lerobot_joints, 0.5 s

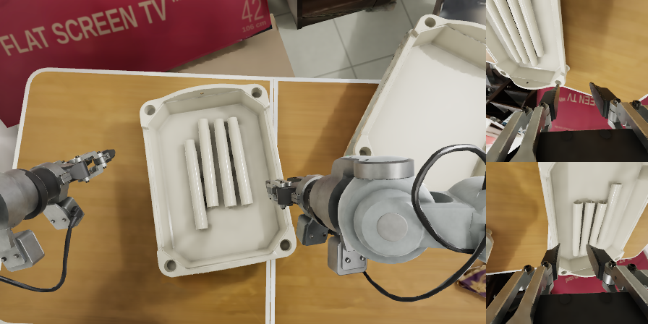R joints 25 61 -76 116 -29 3 -60, 380 54 182, 26 30 -92, -19 95 26, 41. L joints 22 5 34 -115 53 -28 24, 415 376 189, 48 -19 -86, -19 93 -31, 44. Camera 284 118 841, 20 0 -98, 4 -100 0
{"right_j1.pos": 25.0, "right_j2.pos": 60.6, "right_j3.pos": -76.2, "right_j4.pos": 116.2, "right_j5.pos": -29.2, "right_j6.pos": 2.9, "right_j7.pos": -59.5, "right_grip.pos": 41, "left_j1.pos": 22.3, "left_j2.pos": 5.1, "left_j3.pos": 34.0, "left_j4.pos": -115.0, "left_j5.pos": 53.0, "left_j6.pos": -28.2, "left_j7.pos": 24.2, "left_grip.pos": 44}

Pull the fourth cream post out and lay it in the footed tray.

{"done": true}
